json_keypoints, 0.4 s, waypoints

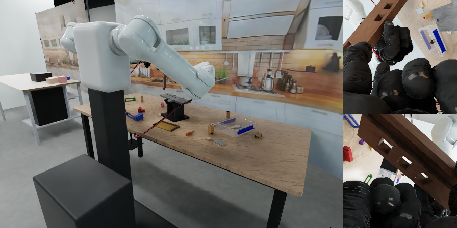R 403 -20 321, -70 70 15, -61 -69 39, 49, tips -20 -118 197, -19 -181 195, 6 -121 123, 17 -127 123, 27 -118 106. L 456 46 365, -70 -69 -16, 71 -68 -17, 25, tips -4 118 196, -11 157 199, 3 115 136, 20 117 137, 34 114 113. Camera -528 -766 485, 75 57 -34, 60 -80 0
{"right": {"points": [487.4, -103.3, 303.7, 423.9, 4.1, 307.9, 382.2, -43.7, 334.6], "thumb": [-19.5, -118.1, 196.5], "index": [-18.9, -181.2, 195.3], "middle": [5.6, -121.1, 123.5], "ring": [17.4, -126.6, 123.3], "little": [27.3, -118.5, 105.6]}, "left": {"points": [539.7, 129.5, 384.5, 471.6, 31.0, 361.1, 439.7, 61.4, 368.7], "thumb": [-3.8, 118.4, 195.7], "index": [-10.9, 157.0, 199.4], "middle": [3.1, 114.8, 136.0], "ring": [20.3, 117.0, 137.0], "little": [33.5, 113.8, 112.7]}}

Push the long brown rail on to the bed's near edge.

{"right": {"points": [485.6, -93.3, 300.0, 407.0, -3.5, 316.6, 394.7, -18.3, 324.6], "thumb": [-19.6, -118.1, 196.5], "index": [-19.2, -181.6, 195.4]}, "left": {"points": [540.6, 122.8, 378.8, 471.8, 24.1, 358.6, 440.7, 54.0, 365.9]}}
